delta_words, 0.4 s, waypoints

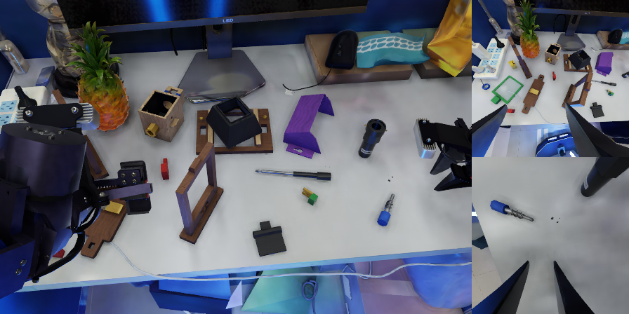R 374 562 377, -30 95 -5, 19 11 98, 36. L -182 394 263, -7 66 75, 99 -1 11, 88. Camera 607, 0 80 61, 100 0 0

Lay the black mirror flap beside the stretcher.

R left 124 near 33 tipnear 2 cw 25 tipright 12 close 1 L right 0
